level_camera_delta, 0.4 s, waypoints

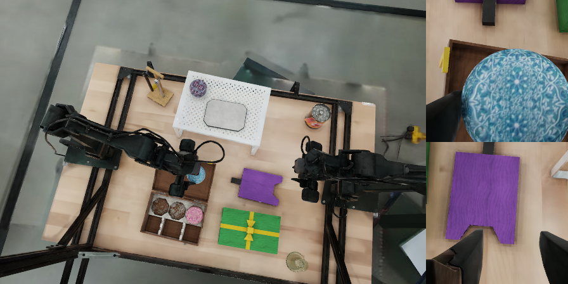R 268 929 156, -46 89 8, 17 0 99, 34. L -63 975 164, 52 85 -11, -20 0 -98, 61. Camera 1147, 0 96 27, 100 0 0

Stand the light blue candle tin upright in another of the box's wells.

R500500500500500500501 L428562390500503500489
